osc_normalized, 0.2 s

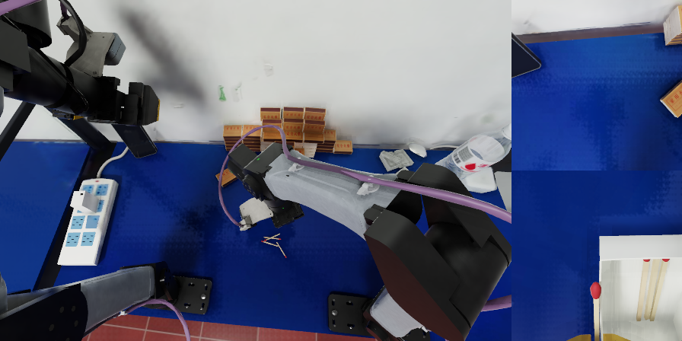R 211 -28 31, 9 -20 -98, 90 44 -1, 0. L 278 270 303, 47 -2 -88, -3 -100 0, 93. Camera 19 -5 628, 44 9 -89, 11 -99 -5

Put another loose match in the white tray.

[0.003, -0.005, -0.001, 0.000, 0.000, 0.000, 1.00, 0.000, 0.000, 0.000, 0.000, 0.000, 0.000, -1.00]
